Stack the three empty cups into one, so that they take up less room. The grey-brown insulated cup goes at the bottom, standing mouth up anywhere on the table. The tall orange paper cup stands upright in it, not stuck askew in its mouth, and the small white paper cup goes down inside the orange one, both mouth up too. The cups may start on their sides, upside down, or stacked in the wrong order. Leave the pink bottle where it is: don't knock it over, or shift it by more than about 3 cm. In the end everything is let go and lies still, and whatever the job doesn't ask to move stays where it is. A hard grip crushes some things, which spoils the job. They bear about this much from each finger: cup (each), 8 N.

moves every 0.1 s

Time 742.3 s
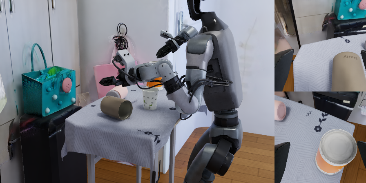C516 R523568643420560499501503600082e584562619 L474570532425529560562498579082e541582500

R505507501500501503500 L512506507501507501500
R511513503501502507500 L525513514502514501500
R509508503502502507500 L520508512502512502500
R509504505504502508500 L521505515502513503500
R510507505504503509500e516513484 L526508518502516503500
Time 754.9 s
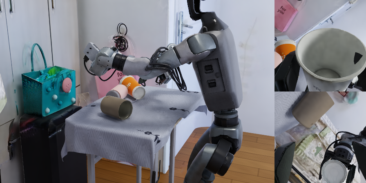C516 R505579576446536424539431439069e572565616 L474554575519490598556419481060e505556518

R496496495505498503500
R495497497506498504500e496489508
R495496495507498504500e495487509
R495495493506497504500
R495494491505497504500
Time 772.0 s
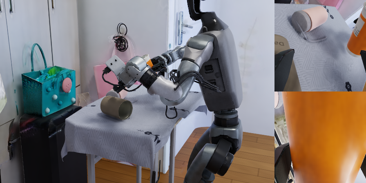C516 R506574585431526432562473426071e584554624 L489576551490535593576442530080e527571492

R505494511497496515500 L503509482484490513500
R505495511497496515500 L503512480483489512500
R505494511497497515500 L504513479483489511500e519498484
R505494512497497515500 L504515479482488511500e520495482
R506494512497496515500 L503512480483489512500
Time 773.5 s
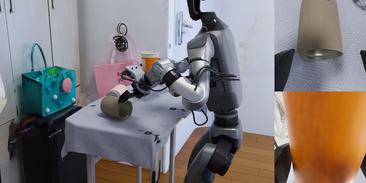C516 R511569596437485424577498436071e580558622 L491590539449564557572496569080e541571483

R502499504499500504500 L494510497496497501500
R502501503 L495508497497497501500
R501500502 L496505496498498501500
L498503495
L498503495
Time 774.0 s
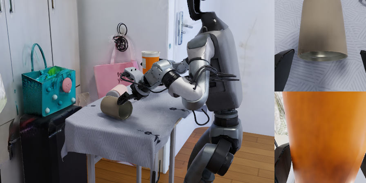C516 R511568597437483424577499436071e578557622 L490592539447565555571498571080e541570483

L498503495
L498503495
L499502496
L499501497
hold
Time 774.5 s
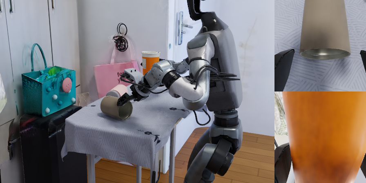C516 R511569597437483424577499436071e578557622 L490593538447565554570499571080e541570483

hold
hold
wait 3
R500489500498502507500
R500479500496504514500
R499470500495506520500
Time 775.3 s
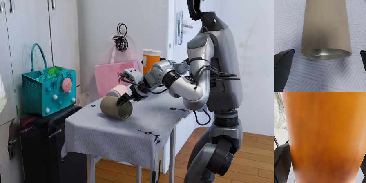C516 R512565597437476426575504434071e579559622 L490593538446565553570499571080e541570483

R499467500495507522500
R500467501494507522500
R501467501494507522500
R500467501494507522500e489504497
R501467501494507522500e487503497
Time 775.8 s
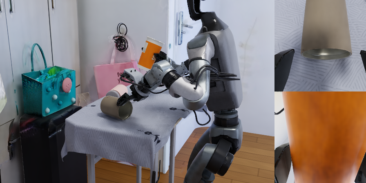C516 R511553597441452435565520426071e577562620 L490593538446565553570499571080e541570483

R501469500494507521500
R501471500494507521500
R501469500495507521500
R501468501496507522500
R501479500498504514500
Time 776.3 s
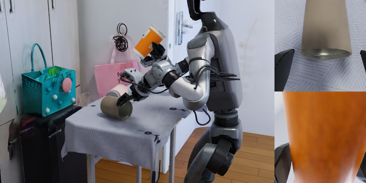C516 R511539598454429447547531417071e570564617 L490593538446565553570499571081e541570483

R501490499499502507500
R501496498
R500497498
R500498497
R500498497
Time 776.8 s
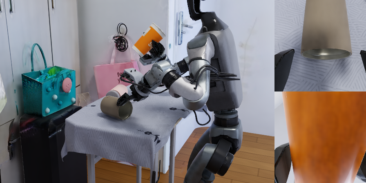C516 R511538598455427448544532416071e569565616 L490593538446565553570499571081e541570483

R500498497
R500498498
hold
hold
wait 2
R500511500502497493500 L496505505500499499500
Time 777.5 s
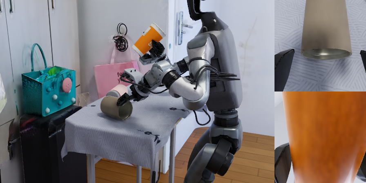C516 R511537597456427447545533417071e569564616 L489593538446565553570499571081e541570483

R499521499504495485500 L491510509
R499529499505493480500 L489515512
R499531499505493479500 L490517511500499499500
R499532499505493478500 L492514510
R499532500504493478500 L494511510
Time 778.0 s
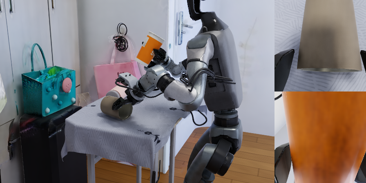C516 R511549597444447437561525425071e575561620 L485598541446566552568499573081e538573487

R499532500504493478500 L494509509
R500532500504493478500 L494508509
R500531501504494479500 L495508508
R500528501503495482500 L496506508
R500523501503496485500 L497505507
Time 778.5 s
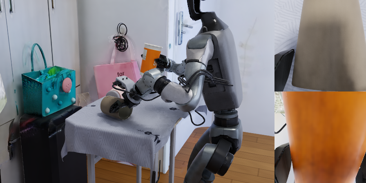C516 R511560596439466428573512433071e577558622 L482601544446566552568499573081e536574489

R500515503502499490500 L498502506
R500512502502499492500 L499502505
R500511502502499493500 L499501505
R501512502502498492500 L499501505
R501512502502498492500 L498501506
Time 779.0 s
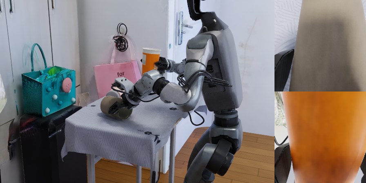C516 R511565596438476425576504435071e577557623 L481603545446566552568499573081e535574490

R500512502502499492500 L498501506
R500512502502499493500 L499501506
R501509503502499494500e497494503 L499500505
R501506503501500496500e497494502 L500499505
R501504503 L500499504
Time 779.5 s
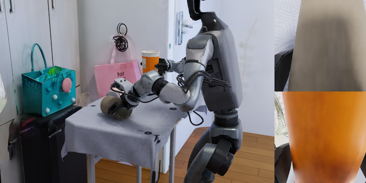C516 R511568596438483423578500437071e576555623 L481604545446566552568499573081e535574490

R501503503 L500499504
R500501503 L500499504
R500501503 L500499503
R500501503
R500500502
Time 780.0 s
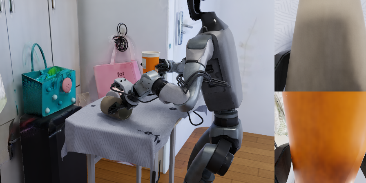C516 R511568597438483424577499437071e576555623 L481604546446566552569499573081e535575491

hold
hold
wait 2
L500500500500500500495
L500500500500500500495
L500500500500500500495
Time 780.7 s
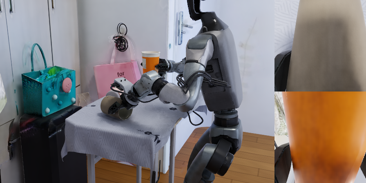C516 R511568597438483424577499437071e577555624 L481603546446566552569499573077e534575491

hold
hold
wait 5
L500477500
L500455500499500501500
L500458502495506504500
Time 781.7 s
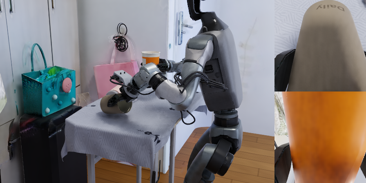C516 R511568597438483424577499437071e577555624 L480597547446566552569499573076e531574492

L502478501489512506500
L502494500486515507500
L501497503486516507500
L499498503486515508500
L498497504487515509500
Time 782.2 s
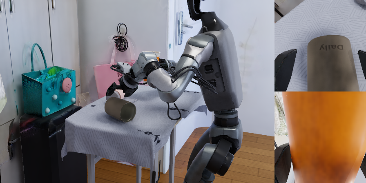C516 R511568597438483424577499437071e577555624 L480590548450569552583521552075e522565490

L499497504487515509500e486476494
L499496504486515509500
L499496504487516508500
L499499503487515508500
L498498501486515509500
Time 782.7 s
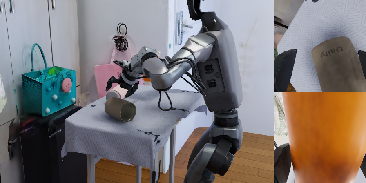C516 R511568597438483424577499437071e577555624 L480588550453573550588540524075e517555489

L498497503486515509500
L497497501486515509500
L498499501486515509500
L498498500486515510500
L498497501487515510500
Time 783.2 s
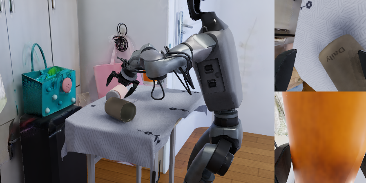C516 R511568597438483424577499437071e577555624 L480587552456577546585553493075e513548490

L498498500486515510500
L498498501486515510500
L498497501486515510500
L498498500487514510500
L497498500487514510500
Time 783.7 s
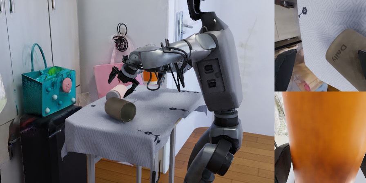C516 R511568597438483424577499437071e577555624 L481586553456580541572559463075e510542492

L498498500487515510500
L498497500486515511500
L498497500486515511500
L498497501487515511500
L499498502487516510500
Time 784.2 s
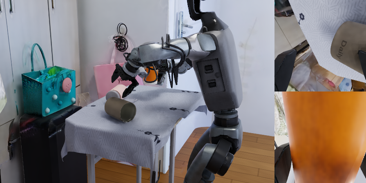C516 R511568597438483424577499437071e577555624 L482586553455582536551557435075e509539494

L499498501487516510500
L499498501487515511500
L499498501487515511500
L499497501487515511500
L499498501487515511500
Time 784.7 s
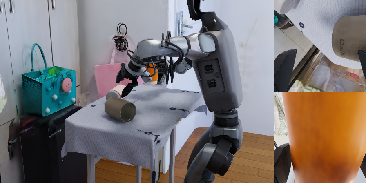C516 R511568597438483424577499437071e577555624 L483586553453582531525546415075e508537495

L500498501487515511500
L500498502487516511500
L500498502488516511500
L500499502488516510500
L501499502487516510500
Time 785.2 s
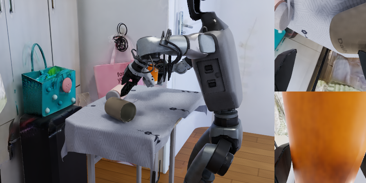C516 R511568597438483424577499437071e577555624 L485586553449582528500532405075e508535496

L501499502487516511500
L501499501487515511500
L501499501487515511500
L501499502487516511500
L501505502488515510500
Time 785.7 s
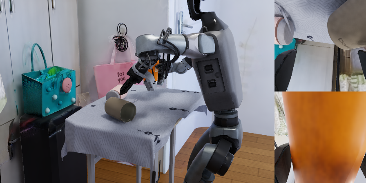C516 R511568597438483424577499437071e577555624 L487587554445580525473511404075e507534499

L501510502490513509500e497509505
L499507501494508506500e498509503
L496505501498503504500
L494503504501501504500
L495506503
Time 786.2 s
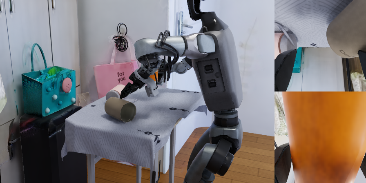C516 R511568597438483424577499437071e577555624 L488592554443578524460499408075e506538500

L495505502
L496508500
L497510498
L498512497
L499511496
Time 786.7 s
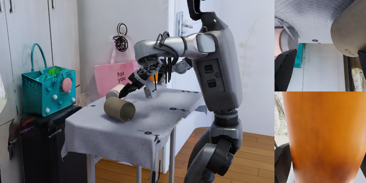C516 R511568597438483424577499437071e577555624 L487592556439575527460500408074e505539501

L500511496498499498500
L501511494498499497500
L501511494498499497500
L501510494497499497500
L501510494497499497500
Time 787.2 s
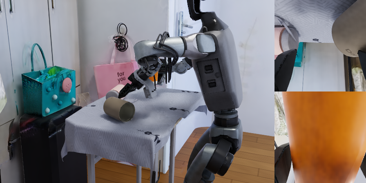C516 R511568597438483424577499437071e577555624 L486592556439574527460501408074e505539501

L501511494497499497500
L502511494497498497500
L502510494497498497500
L502510493497499497500
L502510493498499497500
L502510493498499497500
L502510494497499497500
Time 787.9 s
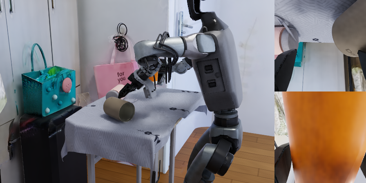C516 R511568597438483424577499437071e577555624 L486592556439574528460501408074e506539501

L502511494497499497500
L502511493497499497500
L501490492496500496507
L501470491495501495507
L501475485493506491505
L502487487494511488500
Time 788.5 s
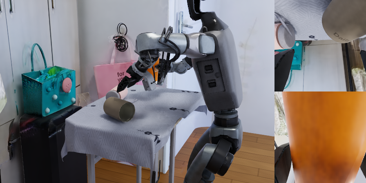C516 R511568597438483424577499437071e577555624 L486585551445580524456497410080e508532497

L501502482492514486500
L500503483492514486500
L499503482491514486500
L499502481491514487500
L498502480492513487500
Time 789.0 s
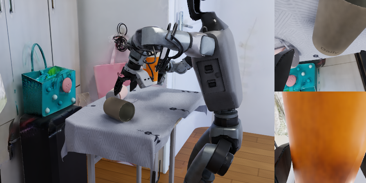C516 R511568597438483424577499437071e577555624 L487587543469592522436497423080e510528494

L498502481493511489500
L496501485494508492500
L496503491496506495500
L495504495498504497500
L495505497498503498500
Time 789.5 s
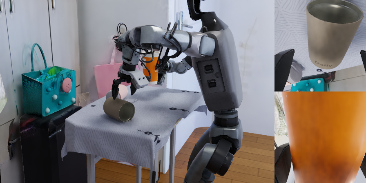C516 R511568597438483424577499437071e577555624 L486589538482597518427499431080e510527495

L495506497498502497500
L495506497499502497500
L495505496499501498500
L495502498
L496499500
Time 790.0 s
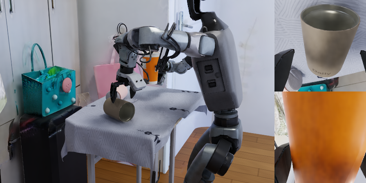C516 R511568597438483424577499437071e577555624 L486591537486598516425500434080e509528497

L496498501
L497498501
L496498502
L497498502
L497498501
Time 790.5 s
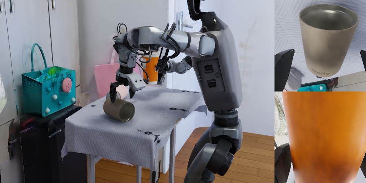C516 R511568597438483424577499437071e577555624 L485591537486598515425500434080e508528497

L498499501
L499499501
hold
hold
L495509506
L491517510499501500500
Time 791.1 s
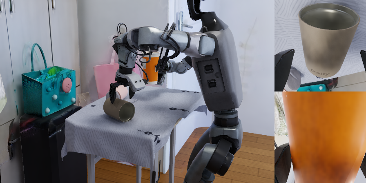C516 R511568597438483424577499437071e577555624 L485593538487598516425500434080e508528498

L488521511
L491513506
L494513501
L496513501
L497514501
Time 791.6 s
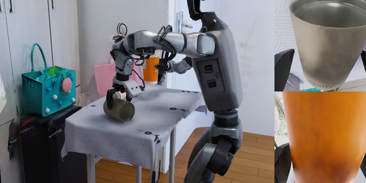C516 R511568597438483424577499437071e577555624 L482599541487598515425500434080e505532503

L497509500
L498508500
L499508500
L499510500
L499510500
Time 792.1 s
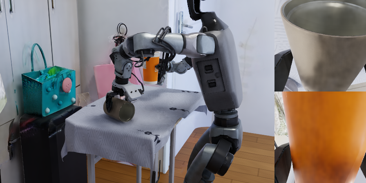C516 R511568597438483424577499437071e577555624 L481602541486598515425500434080e505533504

L499510500
L499507500
L499504499
L500502499
L501502498
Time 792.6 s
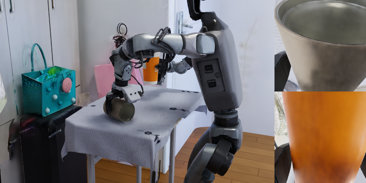C516 R511568597438483424577499437071e577555624 L481604542486598515425500434080e504535505

L501502499
L501502499
L501502498
hold
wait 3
L499500500500500500492
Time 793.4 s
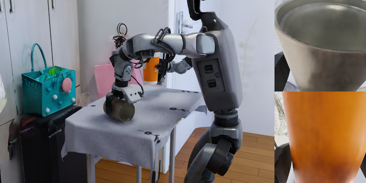C516 R511568597438483424577499437071e577555624 L481605542486598515425499434079e504535505

L499500500500500500492
L500500500500500500495
hold
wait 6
L500500500500500500495
L500500500500500500495
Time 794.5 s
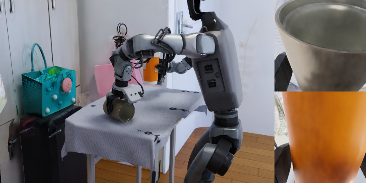C516 R511568597438483424577499437071e577555624 L481605542487598515425500434074e504535505

L500500500500500500495
L500500500500500500508
hold
L501479500500499499500
L502457501500498498500
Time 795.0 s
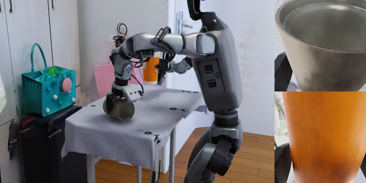C516 R511568597438483424577499437071e577555624 L481601541486598514425499434074e504534504

L508461504502493492500
L516479507503489486500
L518492507504486482500
L516492508504485482500
L515491508504485483500
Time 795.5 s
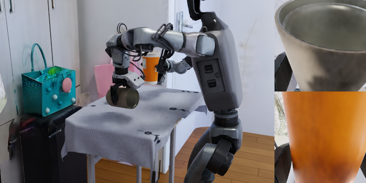C516 R511568597438483424577499437071e577555624 L486594542501599515437512423074e505529505

L516491509504485483500
L516491510505485483500
L515492510505485482500
L514491510505484482500
L513491511504484482500
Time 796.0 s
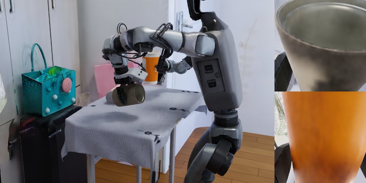C516 R511568597438483424577499437071e577555624 L492592544521595521462528412074e504530507

L513491511504485483500
L512491512505485483500
L511492512505485483500
L510492513505484482500
L510493512505484482500
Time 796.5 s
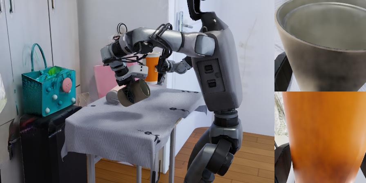C516 R511568597438483424577499437071e577555624 L499590548540586532494537407074e504531508

L509493512505484482500
L507494513505484483500
L505494513505484483500
L504494514505484483500
L504493515505484483500
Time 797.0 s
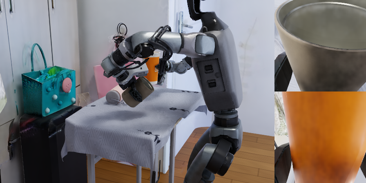C516 R511568597438483424577499437071e577555624 L503589551552572546525538411074e503535507

L502494515505484483500
L502494515505484483500e501511494
L501495515505484483500e502511494
L500492517505484484500
L498492519506484484500
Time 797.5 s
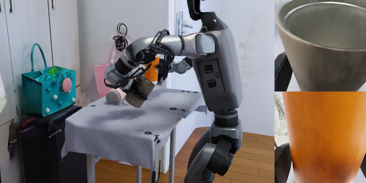C516 R511568597438483424577499437071e577555624 L504589556556557560554530422074e504539505

L498494517505484483500
L497495516505484483500
L496494517505484484500
L496494517505484484500
L496495518506483484500
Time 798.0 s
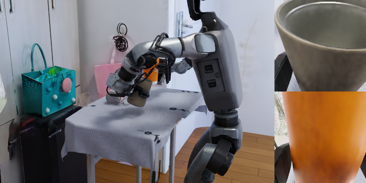C516 R511568597438483424577499437071e577555624 L505590561553543573575517436074e504543505

L495495518506483483500
L495495517505484483500
L494501516505485485500
L494506514505487487500
L494505510504491492500
